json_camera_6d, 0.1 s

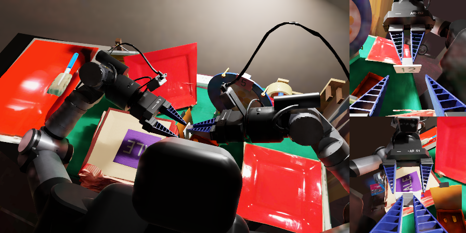R 49 32 737, -91 0 42, 36 -48 80, 20. L 13 36 756, 85 51 -8, -36 48 -80, 71. Camera 843, 0 -56 -83
{"right": {"position": [0.049, 0.032, 0.737], "rotation": [-0.202, -0.877, -0.435, 0.363, -0.480, 0.799], "gripper": 0.020}, "left": {"position": [0.013, 0.036, 0.756], "rotation": [0.374, -0.711, -0.595, -0.359, 0.481, -0.800], "gripper": 0.071}}

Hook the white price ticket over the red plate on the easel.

{"right": {"position": [0.049, 0.032, 0.737], "rotation": [-0.202, -0.878, -0.435, 0.364, -0.479, 0.799], "gripper": 0.000}, "left": {"position": [0.021, 0.041, 0.755], "rotation": [0.376, -0.710, -0.596, -0.363, 0.479, -0.800], "gripper": 0.072}}
